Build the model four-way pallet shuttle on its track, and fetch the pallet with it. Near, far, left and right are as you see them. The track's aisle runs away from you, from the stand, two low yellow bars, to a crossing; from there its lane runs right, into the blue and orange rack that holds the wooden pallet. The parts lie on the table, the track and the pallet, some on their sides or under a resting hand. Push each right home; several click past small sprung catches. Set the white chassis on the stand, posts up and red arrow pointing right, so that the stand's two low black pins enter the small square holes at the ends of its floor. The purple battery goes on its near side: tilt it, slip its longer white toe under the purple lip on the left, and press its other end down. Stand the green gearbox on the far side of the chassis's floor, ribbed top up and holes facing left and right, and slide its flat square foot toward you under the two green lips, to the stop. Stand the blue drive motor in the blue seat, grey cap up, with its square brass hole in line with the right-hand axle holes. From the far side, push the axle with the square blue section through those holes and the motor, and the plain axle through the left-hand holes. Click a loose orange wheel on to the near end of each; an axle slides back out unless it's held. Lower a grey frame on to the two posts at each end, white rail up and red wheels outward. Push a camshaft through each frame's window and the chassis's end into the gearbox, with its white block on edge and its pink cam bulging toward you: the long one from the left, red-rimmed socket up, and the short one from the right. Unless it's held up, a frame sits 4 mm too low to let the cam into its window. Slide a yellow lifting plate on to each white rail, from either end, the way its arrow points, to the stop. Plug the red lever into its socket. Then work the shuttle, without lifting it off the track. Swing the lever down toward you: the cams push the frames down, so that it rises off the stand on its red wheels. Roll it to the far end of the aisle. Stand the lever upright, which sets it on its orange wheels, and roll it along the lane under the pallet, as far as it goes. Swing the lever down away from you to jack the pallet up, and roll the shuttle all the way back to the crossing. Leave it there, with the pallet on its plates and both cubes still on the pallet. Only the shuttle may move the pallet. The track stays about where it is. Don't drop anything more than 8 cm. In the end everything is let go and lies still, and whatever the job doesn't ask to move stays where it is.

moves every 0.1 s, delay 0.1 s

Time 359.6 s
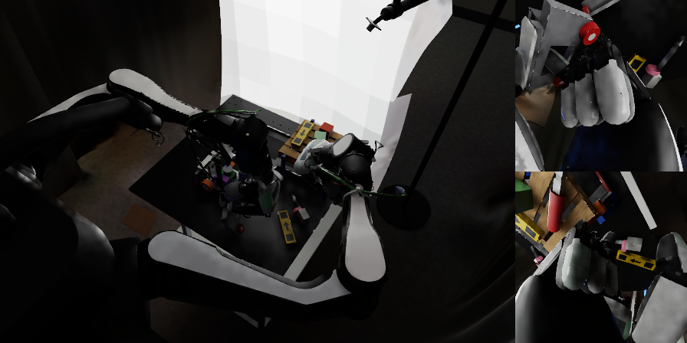C550 R543705402504595469550471418059 L482708391427554459560580499018

L502508489499501506490
L502508491499500506490
L502510492499500506490
L501509491499500505490
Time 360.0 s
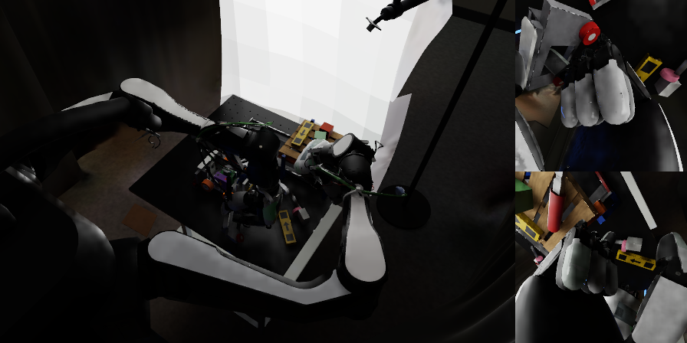C550 R543705402504595469550472418059 L482712388423548458554584498018

L501507492499499504490
L501506493499499504490
L501506495499500504490
L501506494499500504490
